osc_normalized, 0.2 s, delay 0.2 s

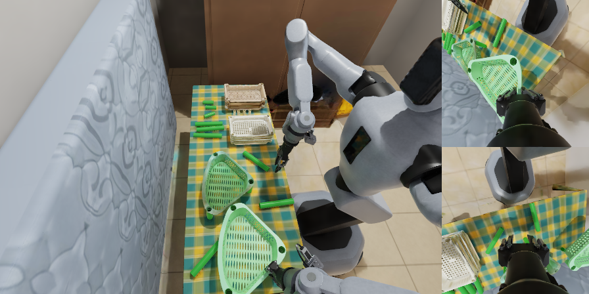R 282 -146 156, 21 14 -97, 27 94 19, 51. L 435 291 169, 19 -30 -93, -52 78 -36, 14. Camera 617 415 1119, -7 -60 -80, -99 12 0

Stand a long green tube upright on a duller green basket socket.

[-0.013, 0.266, -0.164, -0.098, -0.012, 0.137, -0.11, 0.000, 0.000, 0.000, 0.000, 0.000, 0.000, 1.00]
